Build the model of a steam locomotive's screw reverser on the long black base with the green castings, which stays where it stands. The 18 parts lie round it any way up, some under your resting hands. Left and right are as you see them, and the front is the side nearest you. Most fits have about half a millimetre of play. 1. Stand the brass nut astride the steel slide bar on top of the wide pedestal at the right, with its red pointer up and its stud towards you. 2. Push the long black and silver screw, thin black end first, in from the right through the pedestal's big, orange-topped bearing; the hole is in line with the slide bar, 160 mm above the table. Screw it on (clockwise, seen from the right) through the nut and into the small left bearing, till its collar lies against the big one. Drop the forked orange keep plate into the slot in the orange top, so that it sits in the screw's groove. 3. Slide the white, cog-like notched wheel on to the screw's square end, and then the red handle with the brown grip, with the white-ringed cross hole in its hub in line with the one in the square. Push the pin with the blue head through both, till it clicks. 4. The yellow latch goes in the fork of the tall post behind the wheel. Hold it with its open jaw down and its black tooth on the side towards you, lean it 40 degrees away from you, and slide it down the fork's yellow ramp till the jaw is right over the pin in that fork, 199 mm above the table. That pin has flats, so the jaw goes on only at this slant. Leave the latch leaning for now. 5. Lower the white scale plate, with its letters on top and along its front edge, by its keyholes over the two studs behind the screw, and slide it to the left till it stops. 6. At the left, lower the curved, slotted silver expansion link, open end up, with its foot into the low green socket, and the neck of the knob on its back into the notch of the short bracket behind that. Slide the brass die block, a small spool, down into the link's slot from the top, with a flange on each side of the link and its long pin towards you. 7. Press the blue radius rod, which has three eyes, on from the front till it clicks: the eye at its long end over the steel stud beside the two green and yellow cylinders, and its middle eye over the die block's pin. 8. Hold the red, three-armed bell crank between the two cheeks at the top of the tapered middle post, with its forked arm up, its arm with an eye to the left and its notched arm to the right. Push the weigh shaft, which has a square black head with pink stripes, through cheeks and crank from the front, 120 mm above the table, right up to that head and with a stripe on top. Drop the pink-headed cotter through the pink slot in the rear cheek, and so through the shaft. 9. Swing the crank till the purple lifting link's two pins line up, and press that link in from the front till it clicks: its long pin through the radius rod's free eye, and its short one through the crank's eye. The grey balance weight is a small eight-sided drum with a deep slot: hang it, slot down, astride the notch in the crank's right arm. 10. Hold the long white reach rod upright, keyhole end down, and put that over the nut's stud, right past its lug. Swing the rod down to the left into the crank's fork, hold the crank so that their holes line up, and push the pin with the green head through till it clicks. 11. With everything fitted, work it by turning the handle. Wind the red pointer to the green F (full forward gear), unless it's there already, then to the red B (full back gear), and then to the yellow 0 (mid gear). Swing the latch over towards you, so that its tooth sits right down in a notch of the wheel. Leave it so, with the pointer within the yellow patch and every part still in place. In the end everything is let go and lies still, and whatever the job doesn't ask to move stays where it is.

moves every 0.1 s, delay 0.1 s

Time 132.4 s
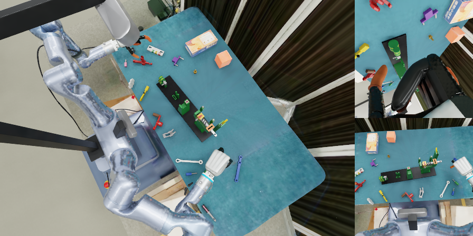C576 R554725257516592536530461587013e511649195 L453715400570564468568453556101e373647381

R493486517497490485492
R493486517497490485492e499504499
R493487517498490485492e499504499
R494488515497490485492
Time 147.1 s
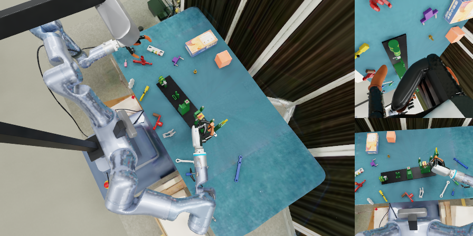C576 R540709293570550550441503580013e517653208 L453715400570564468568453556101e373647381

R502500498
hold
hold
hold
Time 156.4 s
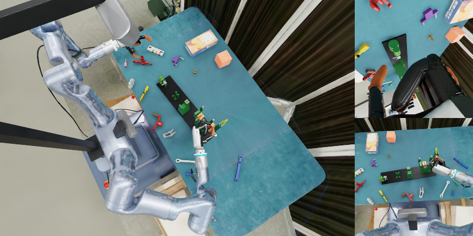C576 R541709292570550551440503580013e517654208 L453715400570564468568453556101e373647381

R500500500500500500492
hold
hold
hold
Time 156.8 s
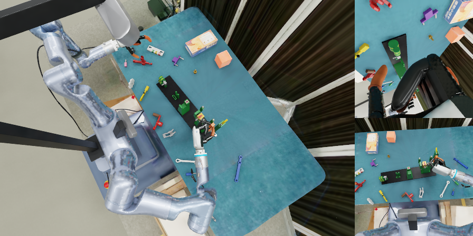C576 R541709292570550551440503580013e516654208 L453715400570564468568453556101e373647381

hold
R500499500
R499497499
R497498499
R495499499
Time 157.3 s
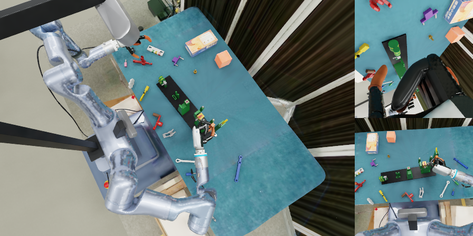C576 R541709292570551550440503580013e516653208 L453715400570564468568453556101e373647381

R496500499
hold
hold
hold
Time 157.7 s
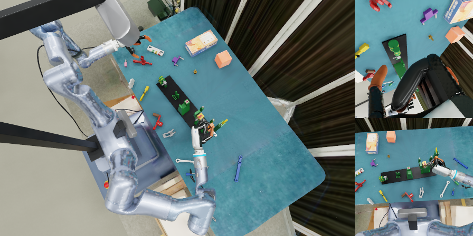C576 R539709292570550551440503580013e516653208 L453715400570564468568453556101e373647381

R500502499
R500503500
R500504500
R500503500
R500505500
R500500500
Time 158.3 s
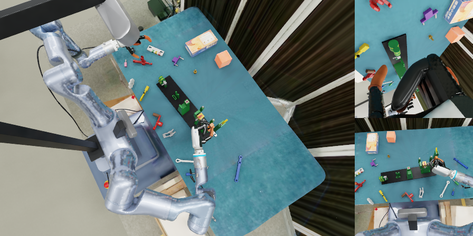C576 R539709292570550551440502580013e516654208 L453715400570564468568453556101e373647381

hold
hold
hold
hold
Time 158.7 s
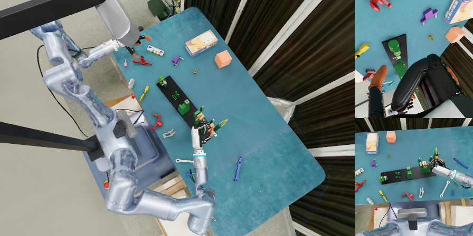C576 R539709292570550551440503580013e516654208 L453715400570564468568453556101e373647381

R500499501
R500497501
R500497502
R501498503
R501499502
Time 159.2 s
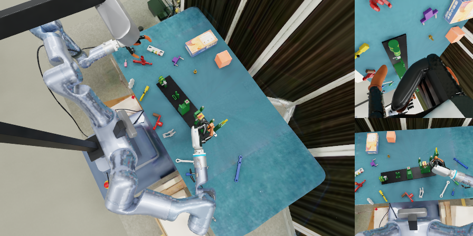C576 R539709292570551550440503580013e517653208 L453715400570564468568453556101e373647381

hold
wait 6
R500501501
R500504500
R500505500
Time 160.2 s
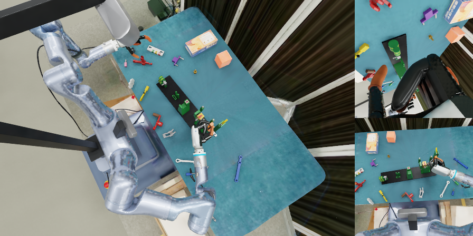C576 R539709293570550551440503580013e517653208 L453715400570564468568453556101e373647381

R500505499
R500507499
R500500500500500500491
hold
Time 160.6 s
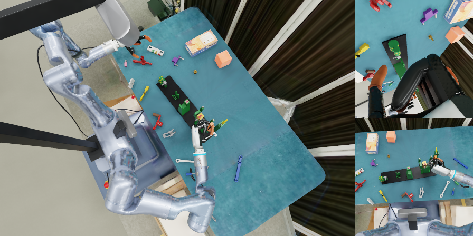C576 R540709293570549552440502580013e516655209 L453715400570564468568453556101e373647381

hold
hold
hold
R499499499
R499498498498501501491
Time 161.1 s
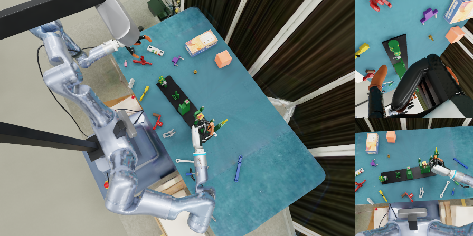C576 R540709293570550551440502580013e516654209 L453715400570564468568453556101e373647381

R500498497
R503499496
R504500495
R504500495
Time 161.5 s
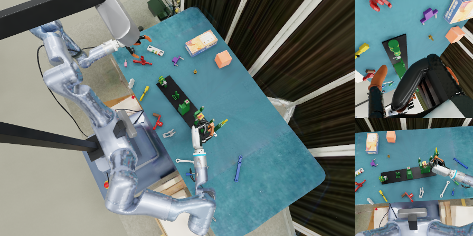C576 R540709292570551550441503580013e517652208 L453715400570564468568453556101e373647381

R502500497
hold
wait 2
R500502499
R500503499
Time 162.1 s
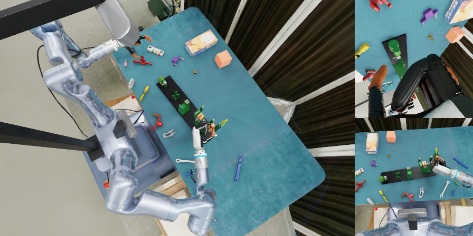C576 R541709291570551550441503581013e516653208 L453715400570564468568453556101e373647381

R499504500
R499503500
R499504500
R499506500
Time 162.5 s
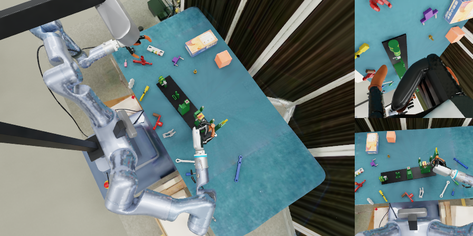C576 R541709291570550550441503581013e516654208 L453715400570564468568453556101e373647381

R499508500
R500500500500500500491
hold
hold
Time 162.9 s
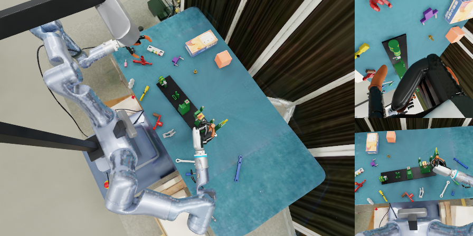C576 R541709291571550550441502581013e516655208 L453715400570564468568453556101e373647381

hold
hold
R499499501
R499497501
R499497501499501499491
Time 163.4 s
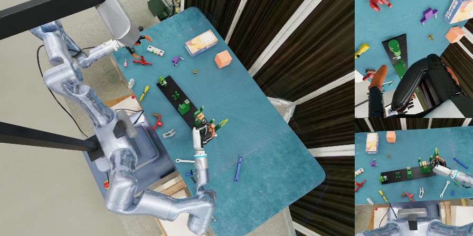C576 R541709291570550550441503581013e516654208 L453715400570564468568453556101e373647381

R499498502498501498491
R500499502497502498491
R501499502496503498491
R501499502
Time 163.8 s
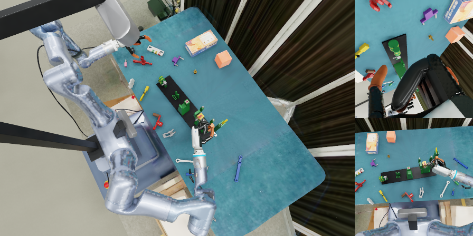C576 R540709291573551547443507582013e516651207 L453715400570564468568453556101e373647381

R502498501
R501498501
R501498501
hold
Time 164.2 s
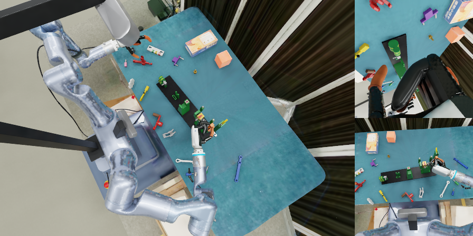C576 R540709292573551545443509582013e517649207 L453715400570564468568453556101e373647381

R502499500
R502499500
R501499501
R501498501
R501498501
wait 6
R500501500
R500502500
R500503500
R501503499
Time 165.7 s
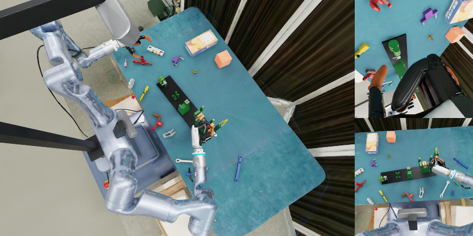C576 R540709292573551545443509582013e517650207 L453715400570564468568453556101e373647381

R501503499
R500504499
R499504499
R500500500
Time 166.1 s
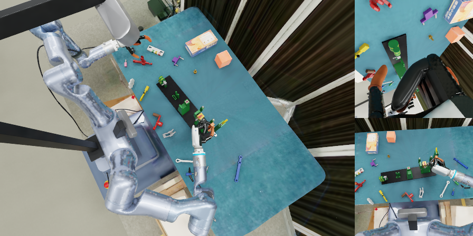C576 R540709292574550546444508582013e517650208 L453715400570564468568453556101e373647381

hold
hold
hold
hold
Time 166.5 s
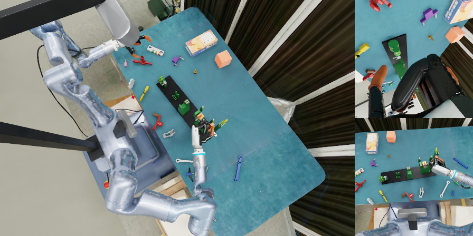C576 R540709292574550545444509582013e517650207 L453715400570564468568453556101e373647381

R500499500
R500498500
R500498498
R500499497501500499491
R500500498
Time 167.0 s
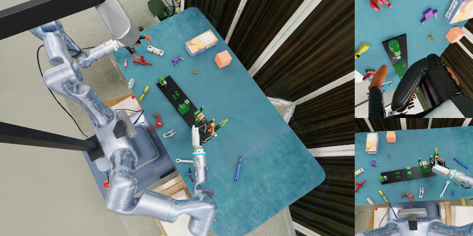C576 R540708292574550545444509582013e517649207 L453715400570564468568453556101e373647381

hold
hold
hold
R500501499
R500502499
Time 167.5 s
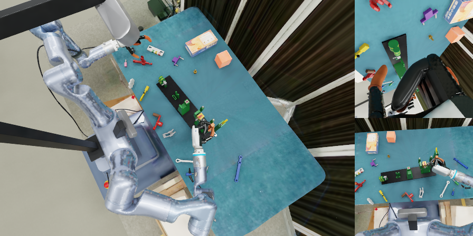C576 R541708292574550545444508582013e516650207 L453715400570564468568453556101e373647381

R500503499
R499503500
R499503500
R500503500
